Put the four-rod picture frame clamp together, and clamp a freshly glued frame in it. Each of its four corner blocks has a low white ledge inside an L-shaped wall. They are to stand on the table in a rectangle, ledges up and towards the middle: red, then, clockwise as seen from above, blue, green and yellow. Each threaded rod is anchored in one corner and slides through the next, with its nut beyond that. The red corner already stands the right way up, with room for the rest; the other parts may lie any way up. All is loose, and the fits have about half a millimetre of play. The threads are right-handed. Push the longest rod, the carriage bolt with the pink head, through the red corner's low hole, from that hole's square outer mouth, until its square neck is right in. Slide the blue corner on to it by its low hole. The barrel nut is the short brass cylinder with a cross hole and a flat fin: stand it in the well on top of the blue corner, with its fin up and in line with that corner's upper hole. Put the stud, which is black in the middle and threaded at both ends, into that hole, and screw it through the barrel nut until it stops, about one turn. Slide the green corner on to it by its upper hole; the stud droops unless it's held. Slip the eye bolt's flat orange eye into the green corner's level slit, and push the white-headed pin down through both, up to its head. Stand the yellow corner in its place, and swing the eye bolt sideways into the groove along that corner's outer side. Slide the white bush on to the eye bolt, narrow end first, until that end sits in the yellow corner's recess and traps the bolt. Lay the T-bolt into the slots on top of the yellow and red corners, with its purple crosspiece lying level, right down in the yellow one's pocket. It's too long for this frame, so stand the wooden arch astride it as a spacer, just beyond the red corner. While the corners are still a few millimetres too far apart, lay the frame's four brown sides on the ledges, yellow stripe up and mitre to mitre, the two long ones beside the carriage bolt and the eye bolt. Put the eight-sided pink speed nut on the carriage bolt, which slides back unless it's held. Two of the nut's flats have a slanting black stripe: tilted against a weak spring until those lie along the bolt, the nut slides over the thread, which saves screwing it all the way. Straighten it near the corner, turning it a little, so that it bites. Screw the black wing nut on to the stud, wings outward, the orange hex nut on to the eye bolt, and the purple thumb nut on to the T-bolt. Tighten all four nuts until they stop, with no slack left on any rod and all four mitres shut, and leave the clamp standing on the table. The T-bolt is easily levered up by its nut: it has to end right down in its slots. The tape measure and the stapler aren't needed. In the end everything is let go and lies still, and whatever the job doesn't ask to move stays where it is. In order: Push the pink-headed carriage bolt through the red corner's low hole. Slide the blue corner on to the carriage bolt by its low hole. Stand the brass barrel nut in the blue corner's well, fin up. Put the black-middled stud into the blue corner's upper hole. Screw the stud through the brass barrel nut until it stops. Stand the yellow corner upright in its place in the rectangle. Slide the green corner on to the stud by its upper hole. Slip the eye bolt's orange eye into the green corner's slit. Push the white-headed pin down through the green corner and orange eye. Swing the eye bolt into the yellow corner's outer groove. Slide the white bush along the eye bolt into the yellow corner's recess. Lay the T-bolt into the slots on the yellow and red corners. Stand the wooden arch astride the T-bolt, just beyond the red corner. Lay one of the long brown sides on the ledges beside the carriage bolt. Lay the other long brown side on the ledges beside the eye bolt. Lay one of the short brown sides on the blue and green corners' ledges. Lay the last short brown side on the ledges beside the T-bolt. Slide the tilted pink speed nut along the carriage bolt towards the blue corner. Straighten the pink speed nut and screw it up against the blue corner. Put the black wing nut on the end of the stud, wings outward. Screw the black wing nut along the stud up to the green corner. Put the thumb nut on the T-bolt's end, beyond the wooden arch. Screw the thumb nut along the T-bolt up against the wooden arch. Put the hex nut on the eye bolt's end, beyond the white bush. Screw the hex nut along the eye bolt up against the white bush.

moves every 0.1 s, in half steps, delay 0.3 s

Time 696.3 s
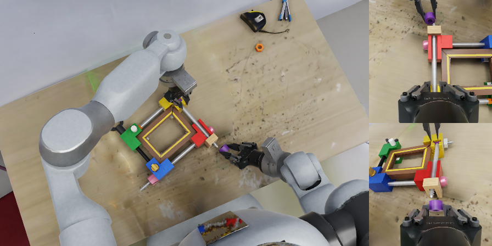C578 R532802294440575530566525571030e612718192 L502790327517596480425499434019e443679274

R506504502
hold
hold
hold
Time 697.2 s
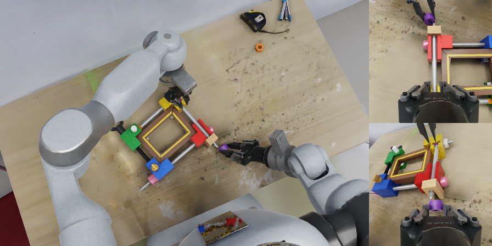C578 R531802294431569523562540568030e621719201 L502790327517596480425499434019e443679274

R501502492e552476543
R502502494e550474546
R500502494e547474549
Re543476552
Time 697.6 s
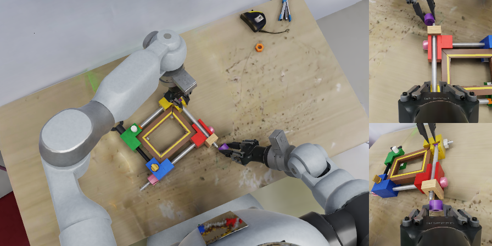C578 R531802295431569523562540568030e632715209 L502790327517596480425499434019e443679274

Re540476555
Re537476556
Re532474559
Re530474560
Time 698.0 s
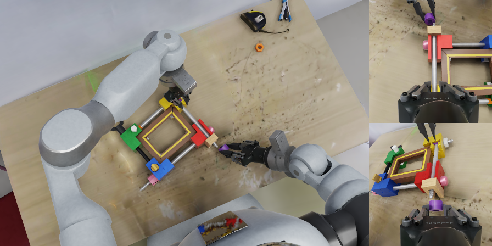C578 R532802294432569522562540567030e641709220 L502790327517596480425499434019e443679274

Re527474561
Re524474564
Re518476557
hold
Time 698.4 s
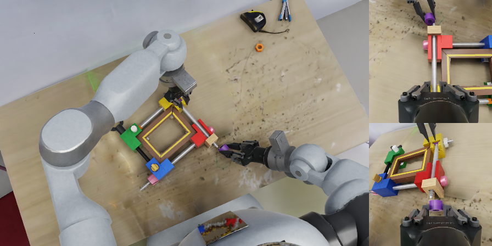C578 R532802294432569522562540568030e648704232 L502790327517596480425499434019e443679274

hold
hold
hold
hold
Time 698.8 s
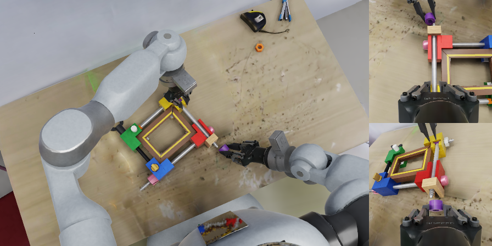C578 R532802294432570522562539568030e651701240 L502790327517596480425499434019e443679274

hold
R488490497503504486490 L502514496
R479482494507506473490 L502528494
R465474486506506474490 L504532491
R475482488507506473490 L507526492
R487492488507506473490e470542500 L507520494500502500500
R493496491506506474490e469540511 L505518493
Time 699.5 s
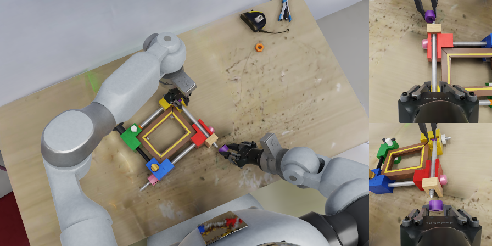C578 R531802293444578527569527567030e649704239 L502793326517597480425499434019e443681274

R494500493503502486490 L503512497
R487496495 L503510497e504518495
Re509492536 L505510498e504520495
Re511488548 L507510494
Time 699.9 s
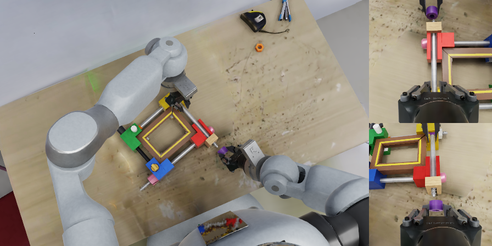C578 R531801292462587533576509564030e643712238 L503797326517596480425499434019e445683273

L503510497
L503510497
Re506492533 L505510498
Re507488540 L505508498
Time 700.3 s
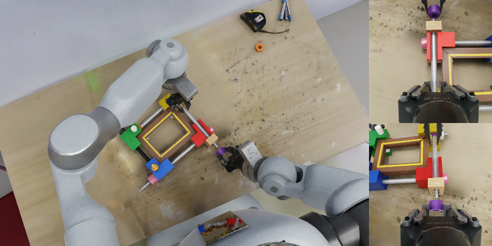C578 R530801292462586533576509564030e644712244 L503799325517597480425499434019e445686273

L503504497
L503502499
hold
hold
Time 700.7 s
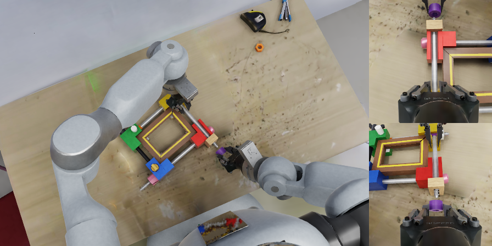C578 R530801292462586533576509564030e644710248 L503801325517596480425499434019e446687273

L503502497
L503502497
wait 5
L500500500500500500481
L500500500500500500481
L500500500500500500488
L500500500500500500488
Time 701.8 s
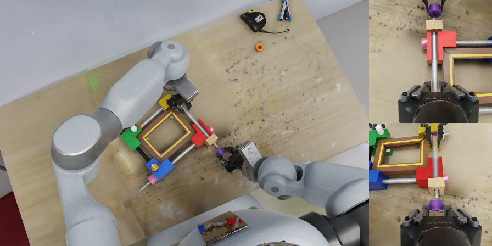C578 R530801291462586533576509564030e644710249 L504801325517596480425499434016e446687273

L500500500500500500488
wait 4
L501500498
L503500497
L504500495
L505502493
L502502494
hold
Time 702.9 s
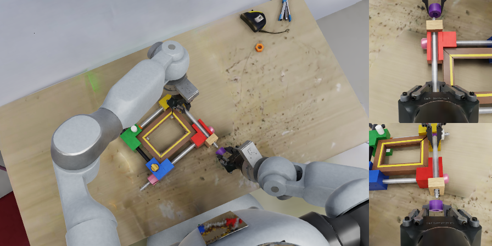C578 R530801291462586533576509564030e644710249 L504801325517597480425499434013e446687273

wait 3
R497500507
R494500515500498500490
R491502518e495500534
R491502516e495500539
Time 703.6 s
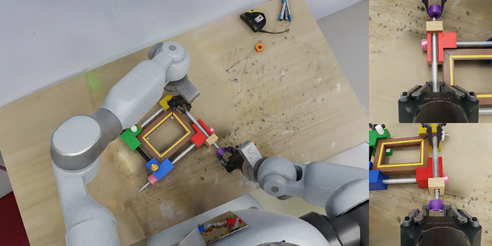C578 R530801292462586533576509564030e644710249 L504801324517597480425500434013e446687273

R495502511
R496502509501498498490
R496500509e496498526
R494500510e498496532
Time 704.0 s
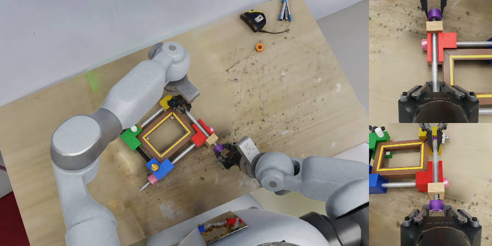C578 R528801294462586532576509565030e643711254 L504801324517597480425500434013e446687273

R492500510
R494500508
R493500508
R493500508e496496526
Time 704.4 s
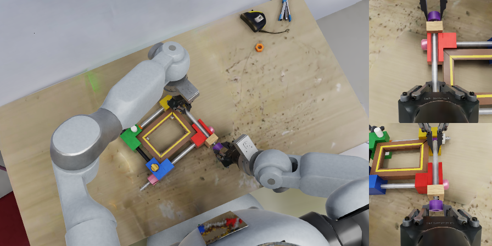C578 R527801295462587532575509565030e643710258 L504801324517597480425500434013e446687273

R493498508e498494527
R494498508
R494498508
R494498508
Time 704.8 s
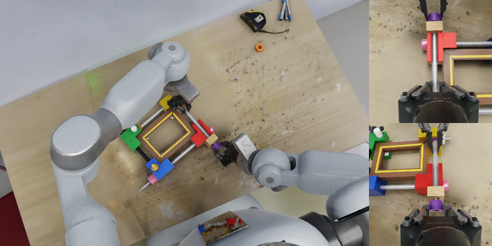C578 R527801296463587532575509565030e642710261 L504801324517597480425500434013e445687272

R494498508
R494498508
R494498508
R494498508
R494498508
R494498508
R494498508
R494498508
R494498508
R498500510496502509490
R503502514491502516490
R505504515485500522490
R507506516479500526490
R508508516478502528490
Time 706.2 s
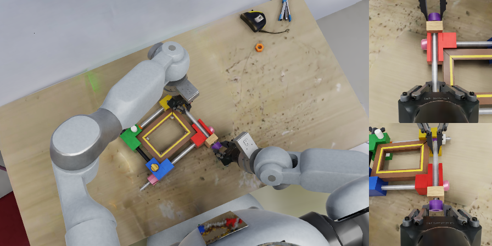C578 R527801296459586529575513565030e644708263 L504801324517597480425500434013e445687272

R508510516478504528490
R510510517478504528490
R509512519478502528490
R509512519477502525490
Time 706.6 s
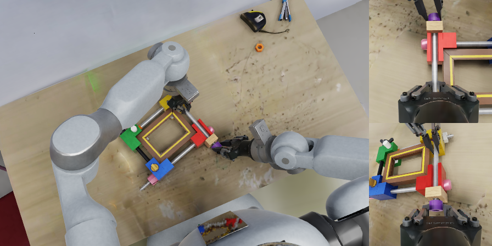C578 R526801296442580514569539561030e649699266 L504801324517597480425500434013e445687272

R511514520477504525490
R511514520479504526490
R511516520479504526490
R509516519477504525490
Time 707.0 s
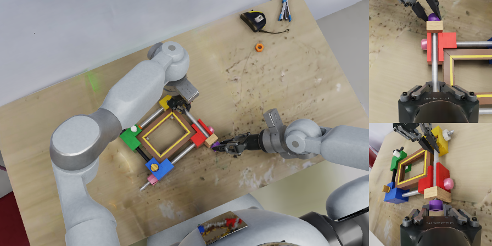C578 R526801295425566500557565551030e649697267 L504801324517597480425500434013e445687272

R509516519477504525490
R509516519478502523490
R509516519478502523490
R508516518477504525490
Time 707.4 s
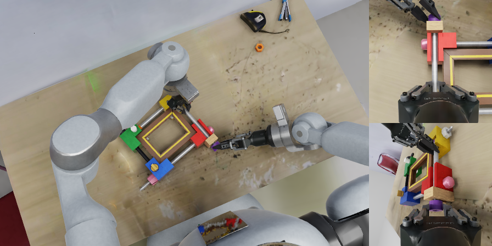C578 R525800295412546489540584537030e646703267 L504801324517597480425500434013e445687272

R505514515477504525490
R502506512482504518490
R497498507487504512490
R497500507493502506490e490504513
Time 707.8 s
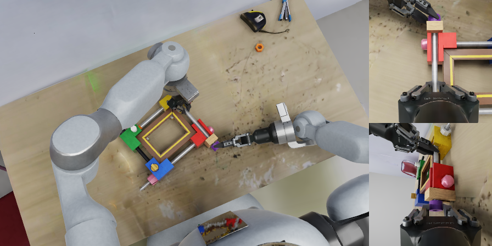C578 R525800295405524482520596520030e638712268 L504801324517597480425500434013e445687272

R497500507e495498513
R497500507
R497500507
R497500507
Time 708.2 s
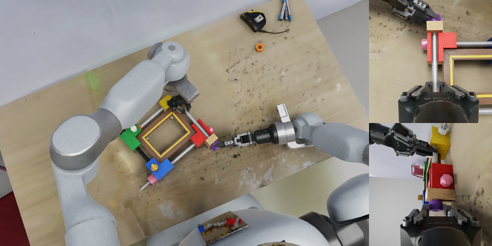C578 R525800295403514482513599511030e634716269 L504801324517597480425500434013e445687272

R497500507
R497500507
R497500507
R497500507
R497500507
R497500507
R497500507
R497500507
R497500507503502499514
R497500507503502499513
R498500506500502500511
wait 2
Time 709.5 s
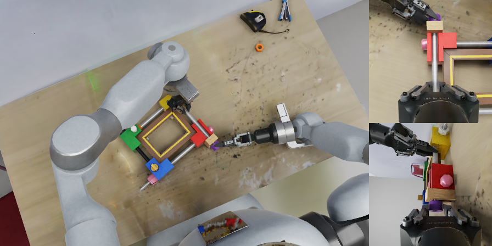C578 R525800296403515482513598512035e634716270 L504801324517597480425500434013e445687272

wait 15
Re499486528
Re497472555
R504502502e494466567
R504502500e488468566
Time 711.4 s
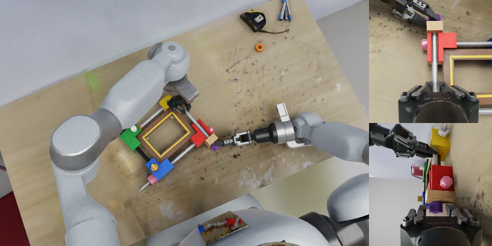C578 R524800296403514483513599511042e634715271 L504801324517597480425500434013e445687272

R503502499e484468565
R503502497e478470564
Re472472564
R504502500e472476553
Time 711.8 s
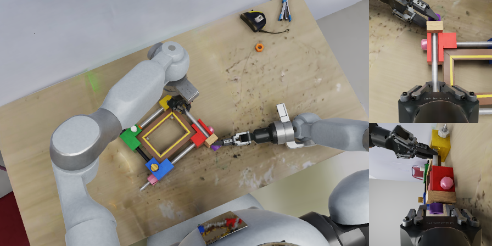C578 R524799297402514484512599511042e632710282 L504801324517597480425500434013e445687272

hold
hold
hold
R498498504
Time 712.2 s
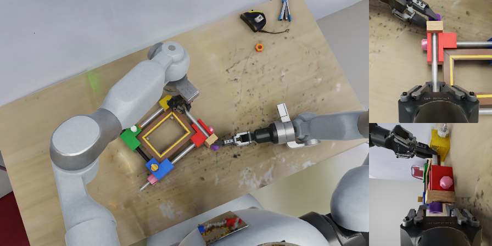C578 R525800296403515483513599511042e627705294 L504801324517597480425500434013e445687272

hold
hold
hold
hold
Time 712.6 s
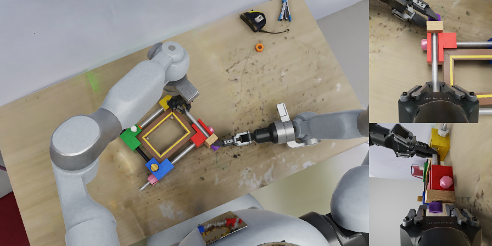C578 R525800296403515482513599511042e627704295 L504801324517597480425500434013e445687272

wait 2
R495492496505498493500
R490486494510496487500
R490478494516496483500
R492482493521494476500
R495484491521494474500
R493486495521494474500
R495488491520494473500
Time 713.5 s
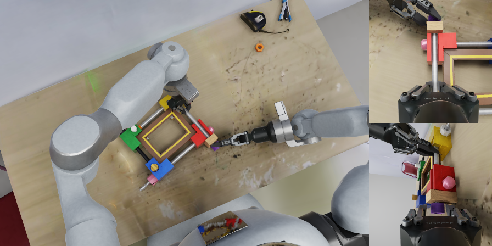C578 R524799296405526482523596519042e631698296 L504801324517597480425500434013e445687272

R494488493519496475500
R495490491520494473500
R495490491520494473500
R494488493520496473500
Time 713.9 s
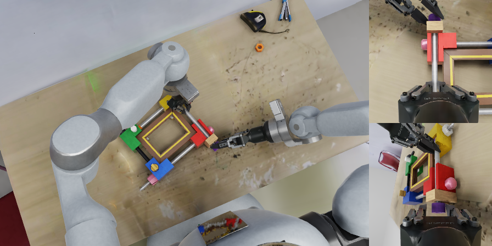C578 R524799296414549485542584535042e638687296 L504801324517597480425500434013e445687272

R495492491518496473500
R493492491518494473500
R495494491518494473500
R491494490518494473500
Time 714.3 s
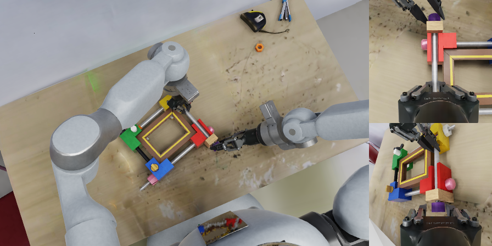C578 R525800295430571493559564549042e640681296 L504801324517597480425500434013e445687272

R493496491518496471500
R491494490518496473500
R491496490518496473500
R492498493518496473500
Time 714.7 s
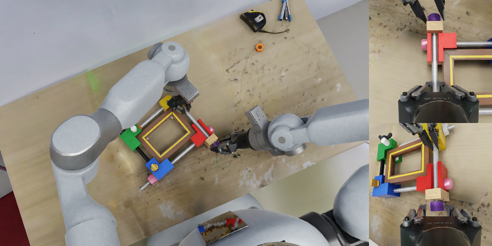C578 R526801296448586503570541558042e637682299 L504801324517597480425500434013e445687272

R491498490516496472500
R494500493517496470500
R491500496518496471500
R491500496518498473500
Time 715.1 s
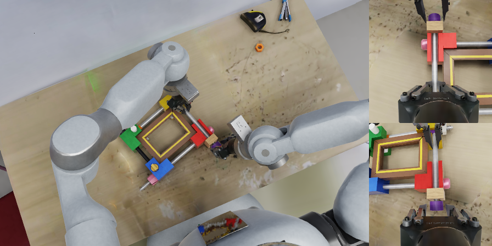C578 R526801296466593514576518563042e630687304 L504801324517597480425500434013e445687272

R493504495518500473500
R497502497514500477500
R498502495509498482500
R503502499506500492500e462502513
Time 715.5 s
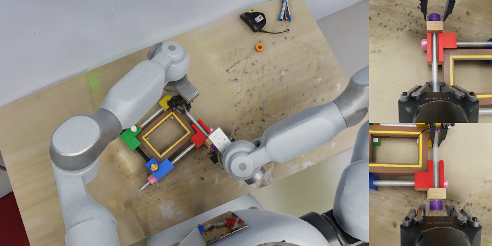C578 R527801296491595528576489564042e613697310 L504801324517597480425500434013e445687272

R500504496e482494512
R498500504500500500481
R497500501500500500481
R497500501500500500486
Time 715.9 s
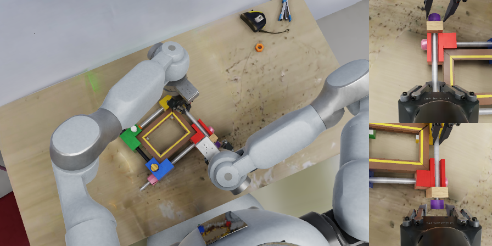C578 R527801295500594534574477563042e602702312 L504801324517597480425500434013e445687272

R496500500500498500493
R496500500500498500493
R496500500500500500493
R497500501495500507490
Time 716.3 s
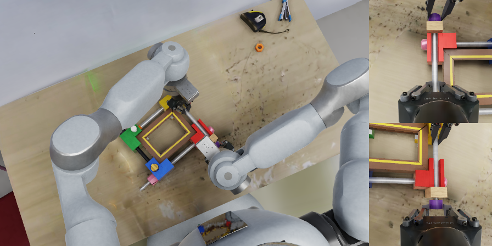C578 R528801295501594534574477563030e602701313 L504801324517597480425500434013e445687272

R498498504490500513490
R500498504483500521490
R501500507479500526490
R501500507478500528490e581440486
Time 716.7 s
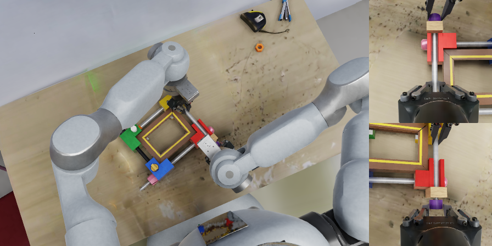C578 R528801295498595531575481563030e605699312 L504801324517597480425500434013e445687272

R503502510478500528490e575444481
R504504510478500528490
R504506510478502528490
R505506513479502526490
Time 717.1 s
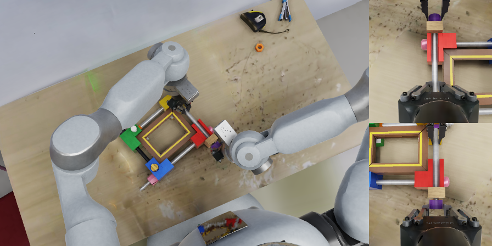C578 R527801295480597516576506565030e620689310 L504801324517597480425500434013e445687272

R507508514479502526490
R507510514479502526490
R507510514479502526490
R509512515479502526490
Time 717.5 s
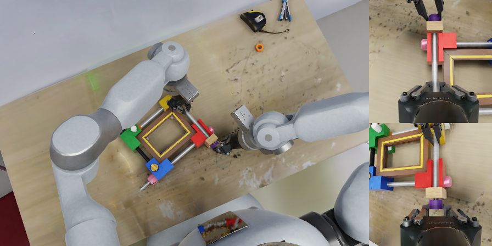C578 R527801295459591498572533562030e632681304 L504801324517597480425500434013e445687272

R509514515479502524490
R509514515479502524490
R509516515479502524490
R509516515479502524490
